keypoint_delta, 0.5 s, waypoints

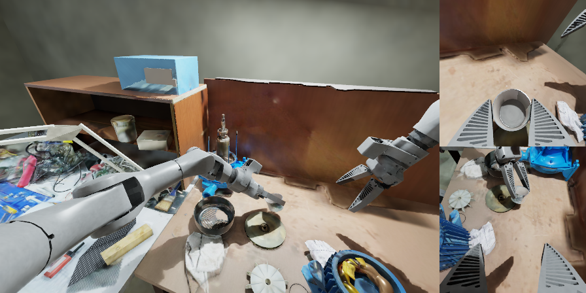R 439 448 450, -40 91 11, 26 0 97, 119. L 233 563 539, 78 61 13, 42 -37 -83, 78. Base. Camera 651, 0 50 87, 100 0 0

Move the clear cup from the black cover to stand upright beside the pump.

R500500500499500496501500504 L517493540461562537451504537 B500500500
